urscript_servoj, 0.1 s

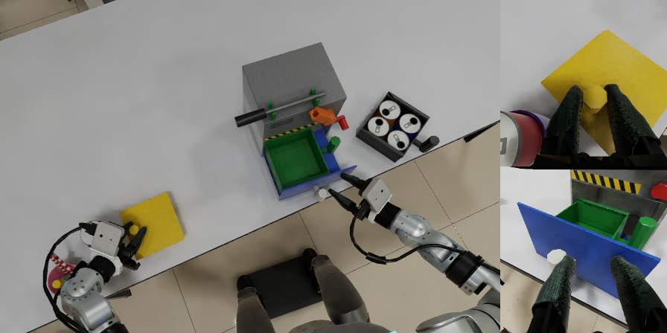R joints 9 -55 21 -13 46 -2 8, 297 -167 88, 82 48 -31, 51 -86 2, 34. L joints -32 64 -12 37 -22 17 -64, 352 281 77, 59 -50 -63, -65 -76 0, 20. Camera 175 81 869, 28 -10 -96, -33 -94 0
servoj([0.1634, -0.9631, 0.3719, -0.2282, 0.8061, -0.0327, 0.1314]) # right
rq_move(137) # right
servoj([-0.5665, 1.1227, -0.2093, 0.6516, -0.3892, 0.3024, -1.1182]) # left
rq_move(186) # left

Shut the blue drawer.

servoj([0.0174, -0.9133, 0.3953, -0.0975, 0.8384, 0.0382, 0.1806]) # right
rq_move(138) # right
rq_move(255) # left
